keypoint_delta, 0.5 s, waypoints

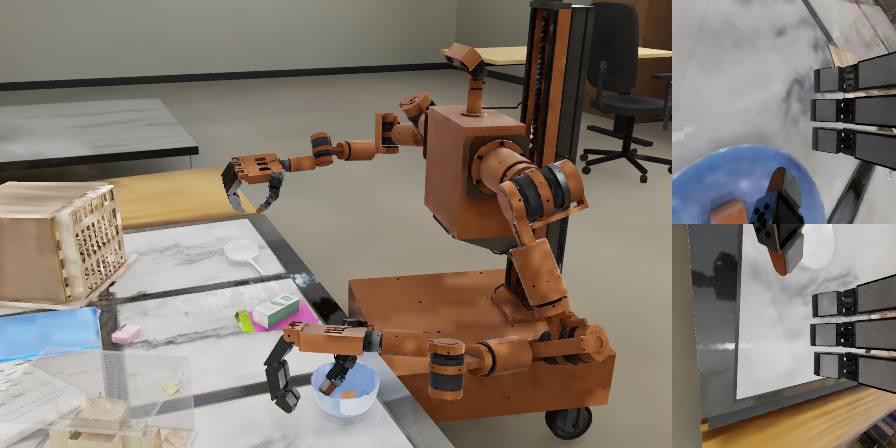R -288 737 2181, 4 98 20, 86 7 -51, 46, tips -135 -52 131, -145 -104 131, -122 -132 129, -101 -159 116. L -46 806 1185, 7 98 -21, -77 -8 -64, 47, tips -133 61 128, -142 114 128, -117 140 127, -92 164 115. Base. Camera 879, 0 34 94, 100 0 0

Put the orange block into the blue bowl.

R500500500504500498496500502t500500500i500500500m499500500r500500500 L501521501524502520479497483t500506494i525475491m525473491r523474492 B500500500
